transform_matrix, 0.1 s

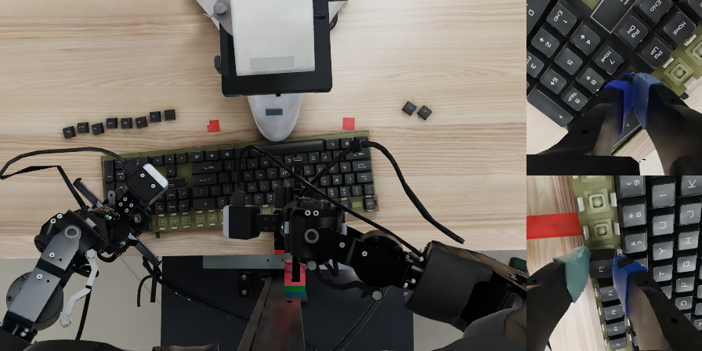R 147 -10 49, 11 16 -98, 99 -2 10, 16. L 154 211 40, 19 -19 -96, -71 -70 -1, 0. Camera 147 -7 853, 7 4 -100, -1 -100 -4
right matrix: 0.008 0.994 0.107 0.147 0.987 -0.025 0.160 -0.010 0.162 0.104 -0.981 0.049; gripper: 0.016
left matrix: 0.674 -0.713 0.194 0.154 -0.688 -0.702 -0.187 0.211 0.270 -0.007 -0.963 0.040; gripper: 0.000

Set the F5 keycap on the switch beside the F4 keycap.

right matrix: -0.006 0.996 0.089 0.148 0.988 -0.008 0.153 -0.009 0.153 0.089 -0.984 0.048; gripper: 0.011
left matrix: 0.674 -0.712 0.195 0.154 -0.687 -0.702 -0.188 0.211 0.270 -0.007 -0.963 0.040
